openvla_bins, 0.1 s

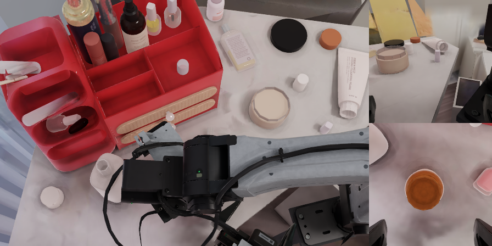R -8 101 732, -14 11 98, 80 -57 18, 80. L 143 161 748, 55 -78 31, 84 52 -18, 98. Camera 829, 0 -35 -94

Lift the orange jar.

128 128 128 128 128 128 203 128 128 128 128 128 128 255
